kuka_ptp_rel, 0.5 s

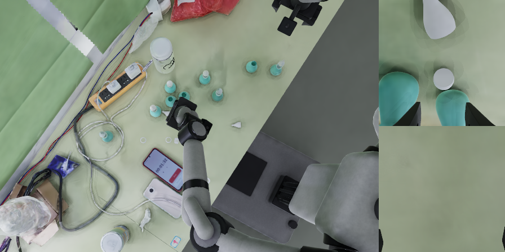R joints -52 98 -68 -106 -3 -3 -56, 293 -464 187, -1 0 -100, 100 -2 -1, 89. L joints -57 12 -85 -71 -61 -11 -52, 490 -29 58, 40 2 -92, -4 100 0, 33. Camera 362 101 1157, 6 -11 -99, -89 -46 0

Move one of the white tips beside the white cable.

L: PTP_REL {A1 0.79, A2 -0.94, A3 0.27, A4 2.13, A5 -0.79, A6 -0.37, A7 0.97}
L: GRIP(32.4)
